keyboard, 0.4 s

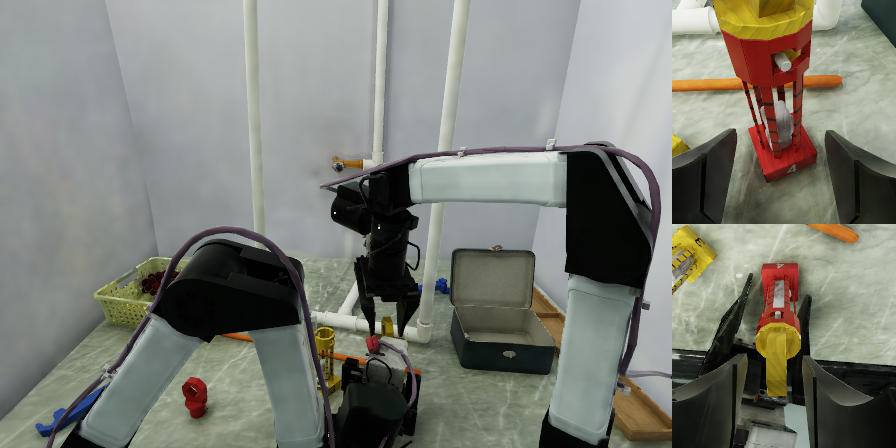R 83 370 510, 0 98 20, 100 -1 7, 39. L 84 487 499, 28 7 96, 96 3 -28, 64. Camera 520, 0 35 94, 100 0 0

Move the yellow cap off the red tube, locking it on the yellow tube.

R> a1 s1 x1 L> f1 w1
